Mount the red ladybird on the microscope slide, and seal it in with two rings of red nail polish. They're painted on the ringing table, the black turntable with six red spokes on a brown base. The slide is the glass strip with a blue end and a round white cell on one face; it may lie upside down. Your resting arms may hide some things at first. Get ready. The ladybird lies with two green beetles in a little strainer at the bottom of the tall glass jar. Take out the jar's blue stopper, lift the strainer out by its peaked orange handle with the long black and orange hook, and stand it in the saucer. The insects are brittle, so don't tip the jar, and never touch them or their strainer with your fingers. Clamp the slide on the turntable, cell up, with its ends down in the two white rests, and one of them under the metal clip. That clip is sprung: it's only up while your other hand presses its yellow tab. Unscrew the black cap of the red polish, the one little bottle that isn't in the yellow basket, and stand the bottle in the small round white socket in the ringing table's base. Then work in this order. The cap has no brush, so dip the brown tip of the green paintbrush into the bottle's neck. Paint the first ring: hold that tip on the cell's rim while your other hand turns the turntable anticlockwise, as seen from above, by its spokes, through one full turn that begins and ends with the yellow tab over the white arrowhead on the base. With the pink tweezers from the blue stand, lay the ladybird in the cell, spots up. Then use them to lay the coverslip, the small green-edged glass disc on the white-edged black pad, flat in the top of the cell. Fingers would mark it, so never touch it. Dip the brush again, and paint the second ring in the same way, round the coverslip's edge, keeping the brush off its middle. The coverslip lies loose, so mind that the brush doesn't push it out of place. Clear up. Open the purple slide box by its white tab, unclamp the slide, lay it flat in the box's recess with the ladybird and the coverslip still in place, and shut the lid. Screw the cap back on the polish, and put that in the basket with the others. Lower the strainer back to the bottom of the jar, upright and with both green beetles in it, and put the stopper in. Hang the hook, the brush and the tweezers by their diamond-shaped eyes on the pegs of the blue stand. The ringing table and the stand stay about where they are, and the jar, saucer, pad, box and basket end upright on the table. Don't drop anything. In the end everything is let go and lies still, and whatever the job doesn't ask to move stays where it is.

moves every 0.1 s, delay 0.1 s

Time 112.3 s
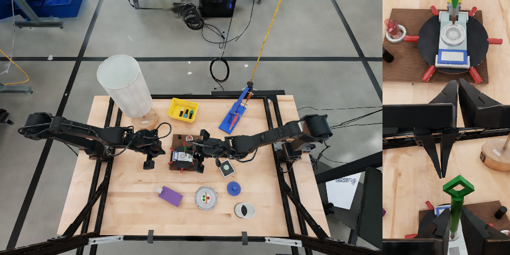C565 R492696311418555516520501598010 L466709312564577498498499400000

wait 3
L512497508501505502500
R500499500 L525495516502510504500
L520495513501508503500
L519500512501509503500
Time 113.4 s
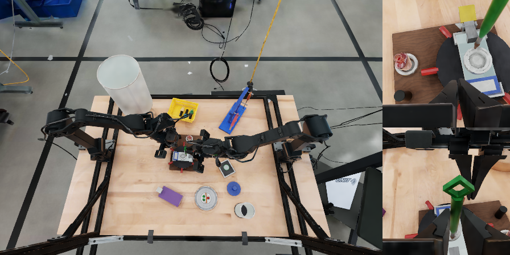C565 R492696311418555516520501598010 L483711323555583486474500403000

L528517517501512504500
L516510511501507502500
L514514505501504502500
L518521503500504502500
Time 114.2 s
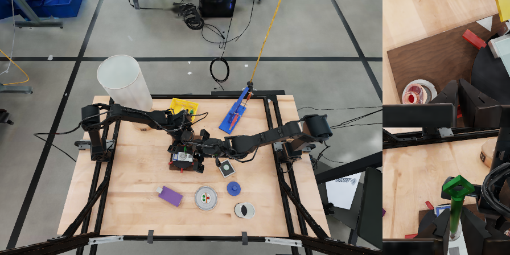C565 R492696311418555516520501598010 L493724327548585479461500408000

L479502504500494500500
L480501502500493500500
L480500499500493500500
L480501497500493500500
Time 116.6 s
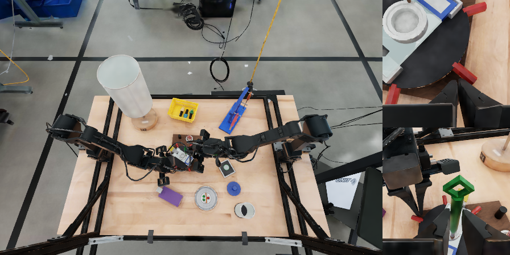C565 R492695311418555516520501598010 L476724298551586507516499401000

L510499494500496500500
L511499493500496499500
L506500496
L506499498500498500500
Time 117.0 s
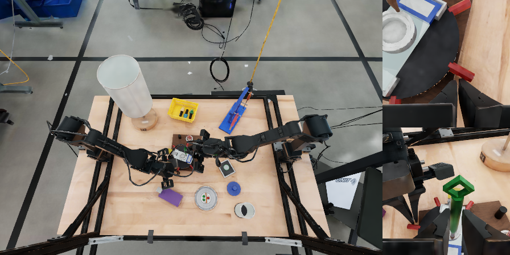C565 R492695311418555516520501598010 L479724296551586509520499402000

L507499498500497500500
L507499498
L505500498
L505500498500498500500
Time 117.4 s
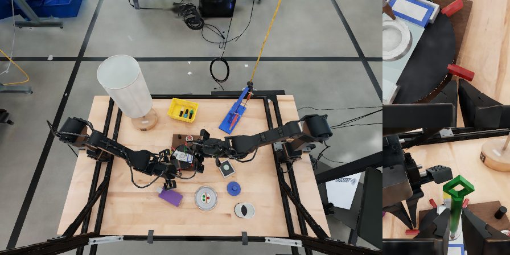C565 R492695311418555516520501598010 L481724295551586511523499403000

L505500498
L505500499500498500500
L503500499
L502499500
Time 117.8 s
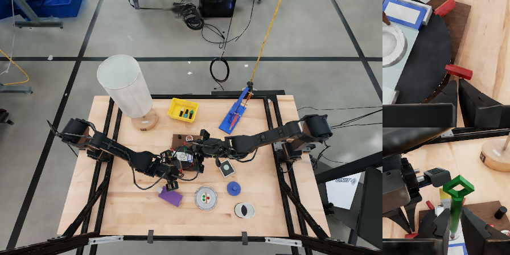C565 R492695311418555516520501598010 L483724294550586512525499403000

hold
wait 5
L494489499
L486478498
L481470510500506500500
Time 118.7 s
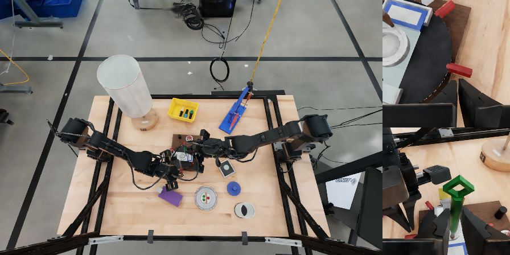C565 R492695311418555516520501598010 L481720294550586512525499403000

L480468521501511500500
L481480529501514500500
L482493530501514501500
L483500532501513501500
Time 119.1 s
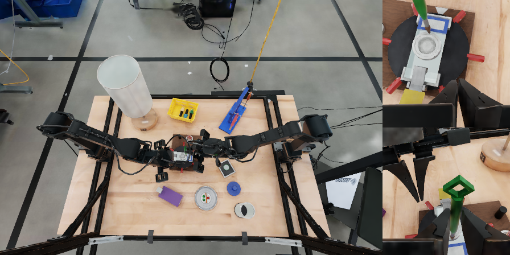C565 R492695311418555516520501598010 L474711305551586504509500400000

L493500532501513500500
L501500535501513500500
L506500534501513500500
L515499529501514500500
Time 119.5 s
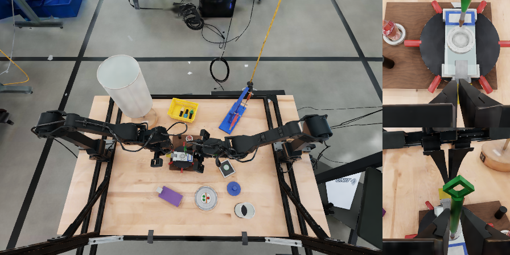C565 R492695311418555516520501598010 L473711318551586495491500400000

L522499526501514500500
L520498520500511499500
L522501514500510499500
L527504510500511500500
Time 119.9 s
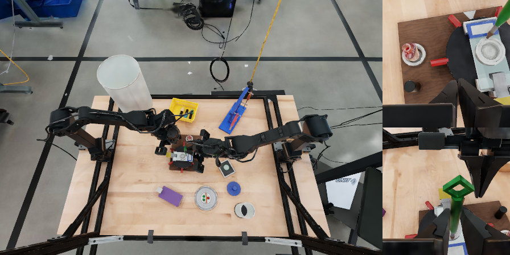C565 R492695311418555516520501598010 L483711327550585486473499404000

L530514507501511500500
L528521504501510500500
L520519502500507500500
L516518499500504500500
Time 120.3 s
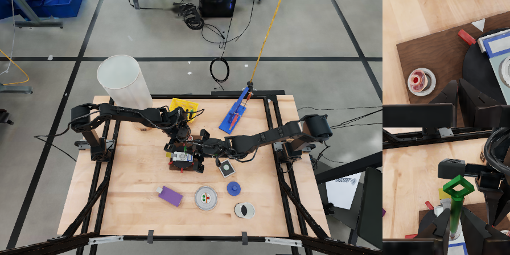C565 R492695311418555516520501598010 L491718328548586480462500407000

L516521496
L503516498
L489508502499498500500
L481503504499495500500
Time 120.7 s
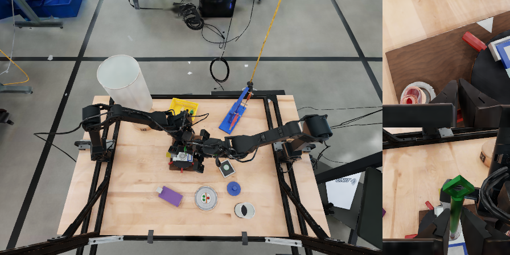C565 R492695311418555516520501598010 L492724328548586480462500408000

L481501503500494500500
L481501501500494500500
L480501500500493500500
L480501497500493500500
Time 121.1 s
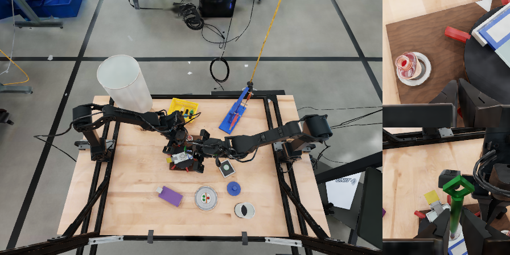C565 R492695311418555516520501598010 L485724329549586484470500405000

L480501496500493500500
L481501492499494500500
L482501490499494500500
L484501488499493500500
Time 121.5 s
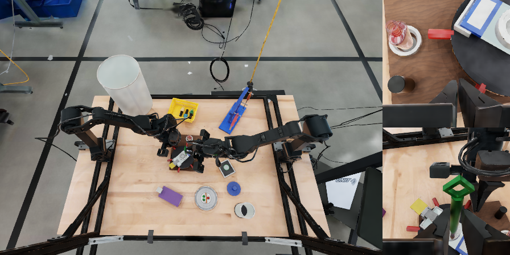C565 R492695311418555516520501598010 L476724325550586489480499402000

L485501487500493500500
L487500485500493500500
L488501484500493500500
L490501482499494500500
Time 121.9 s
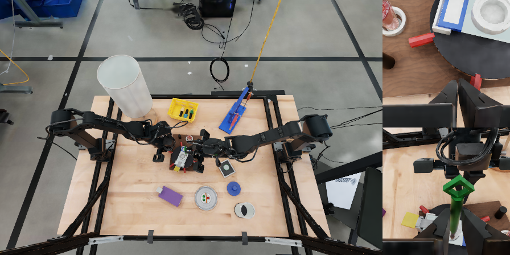C565 R492695311418555516520501598010 L471724319551586494489499401000

L492501482499494500500
L495499481500493500500
L497500480500493500500
L500500480500493499500
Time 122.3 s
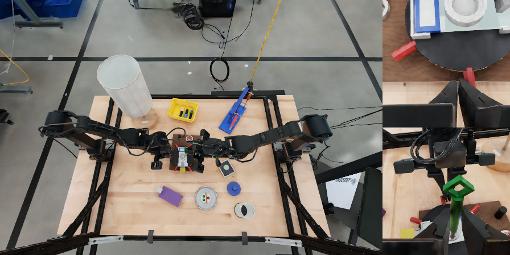C565 R492695311418555516520501598010 L470724312551586498497500400000

L501500480499494500500
L504500480499494500500
L506500482499493500500
L508500482500493500500
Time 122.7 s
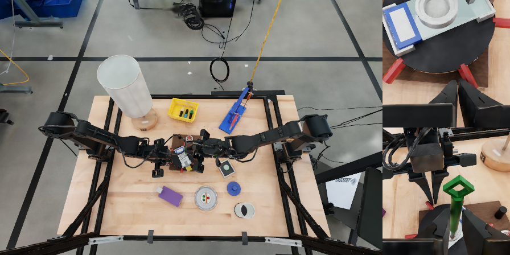C565 R492695311418555516520501598010 L471724304551586502506499400000

L510499483500493500500
L512499484499493500500
L514499486499493500500
L509500492500496500500
